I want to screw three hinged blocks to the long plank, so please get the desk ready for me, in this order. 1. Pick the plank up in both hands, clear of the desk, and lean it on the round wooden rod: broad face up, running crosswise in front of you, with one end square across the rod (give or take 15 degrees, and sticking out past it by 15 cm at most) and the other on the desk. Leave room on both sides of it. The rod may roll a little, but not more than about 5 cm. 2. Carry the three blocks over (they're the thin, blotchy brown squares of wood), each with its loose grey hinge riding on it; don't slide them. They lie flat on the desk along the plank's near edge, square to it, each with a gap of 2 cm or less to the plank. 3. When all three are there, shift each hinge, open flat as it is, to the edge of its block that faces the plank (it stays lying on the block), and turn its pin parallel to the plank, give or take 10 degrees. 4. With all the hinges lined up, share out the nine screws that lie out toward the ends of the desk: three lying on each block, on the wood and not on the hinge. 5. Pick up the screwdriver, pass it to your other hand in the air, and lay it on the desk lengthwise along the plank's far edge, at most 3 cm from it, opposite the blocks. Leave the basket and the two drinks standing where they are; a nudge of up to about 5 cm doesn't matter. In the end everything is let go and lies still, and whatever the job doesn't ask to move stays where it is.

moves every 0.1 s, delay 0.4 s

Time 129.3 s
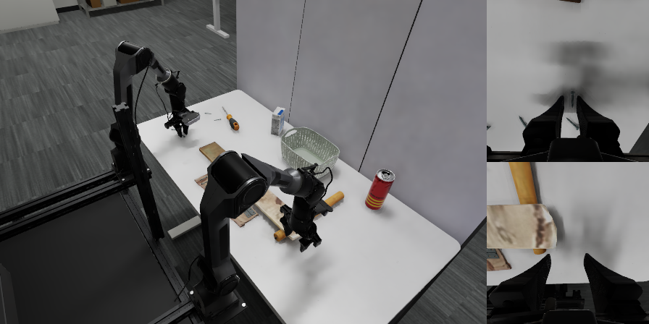C541 R538692382500600501558501418056 L435707529501600500426500433020

L496504493499500501492
L497504494
L497499493
L497495493
L497483492
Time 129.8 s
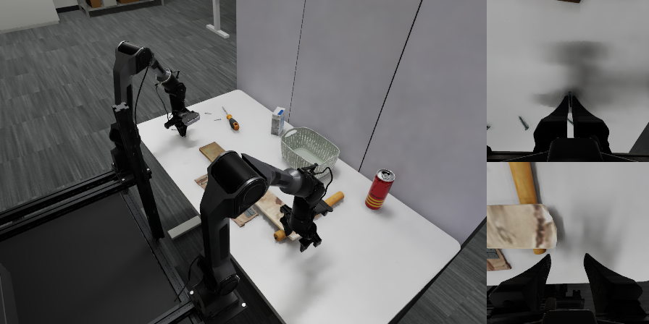C541 R538692382500600501558501418056 L435707529501600500426500433004

L499471492
L499463492
L500460493
L500472495
L499485495
L498494496
L498496497
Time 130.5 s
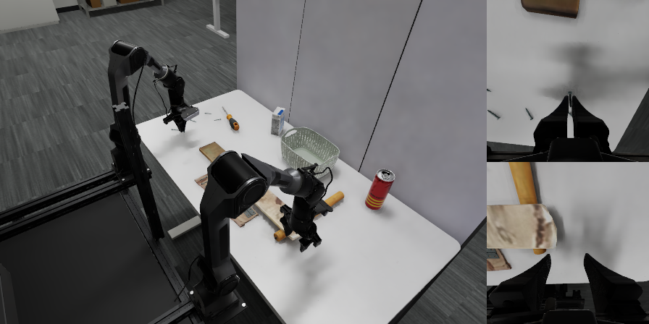C541 R538692382500600501558501418056 L435699528501600500427501432004

L498496497
L498496497
L499497498
L499498498
hold
